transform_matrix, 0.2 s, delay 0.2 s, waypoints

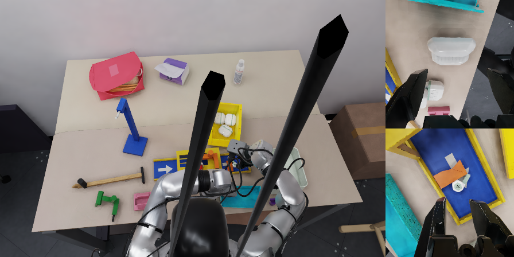R 335 -178 51, 12 23 -97, 89 -46 0, 26. L 203 -40 51, -4 14 -99, -99 -10 3, 71. Camera -49 21 1004, 49 -3 -87, -5 -100 1
right matrix: 0.446 0.887 0.122 0.335 0.857 -0.462 0.227 -0.178 0.258 0.004 -0.966 0.051; gripper: 0.026
left matrix: 0.094 -0.995 -0.045 0.203 -0.985 -0.099 0.140 -0.040 -0.143 0.031 -0.989 0.051; gripper: 0.071

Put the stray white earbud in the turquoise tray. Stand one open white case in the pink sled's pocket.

right matrix: 0.451 0.884 0.127 0.335 0.853 -0.468 0.229 -0.178 0.262 0.005 -0.965 0.051
left matrix: 0.077 -0.997 -0.015 0.208 -0.969 -0.078 0.236 -0.050 -0.237 -0.004 -0.972 0.048; gripper: 0.072
